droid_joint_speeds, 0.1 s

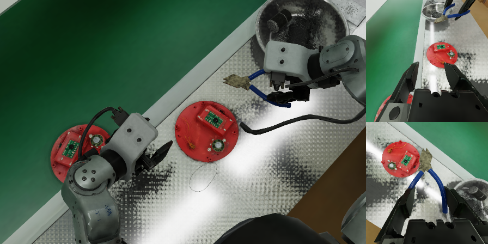R joints 2 -55 -20 -16 11 43 61, 230 -295 85, 47 28 -84, 60 -79 7, 56. L joints -50 11 -24 11 11 31 -66, 298 -75 92, 7 -83 -55, -100 -3 -8, 52. Camera 126 24 729, 23 -22 -95, -68 -73 0

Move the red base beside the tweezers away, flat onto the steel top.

[-0.04, 0.07, -0.10, 0.09, 0.02, 0.21, -0.11, 0.82, 0.07, 0.04, 0.11, -0.01, 0.01, 0.04, 0.11, 0.37]
